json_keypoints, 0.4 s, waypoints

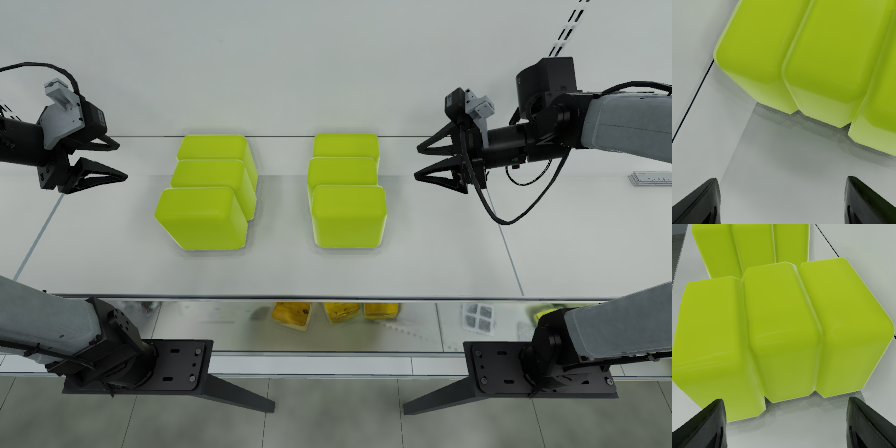R 290 -141 161, 16 89 -43, 98 -18 -3, 59. L 285 364 170, 42 -52 -75, -89 -41 -22, 60. Camera -83 -3 565, 53 1 -85, 1 -100 -1
{"right": {"points": [270.9, -247.7, 212.9, 250.7, -133.7, 162.3, 328.3, -148.3, 160.2]}, "left": {"points": [234.1, 425.7, 259.1, 249.1, 347.5, 160.8, 320.0, 379.8, 178.3]}}

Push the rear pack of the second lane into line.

{"right": {"points": [270.8, -246.5, 213.8, 248.6, -131.9, 165.0, 327.7, -145.7, 162.9]}, "left": {"points": [234.1, 425.8, 259.0, 248.9, 347.3, 160.8, 320.2, 379.9, 178.4]}}
